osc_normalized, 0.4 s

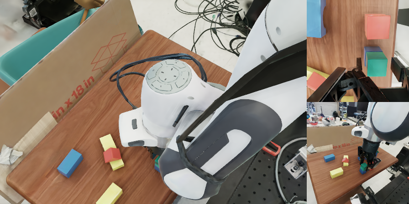R 463 76 50, -1 1 -100, -100 -2 1, 51. Camera 291 331 836, 32 -40 -86, -78 -62 0

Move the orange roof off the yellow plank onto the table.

[0.226, 0.121, 0.275, -0.011, 0.024, -0.385, -0.43]
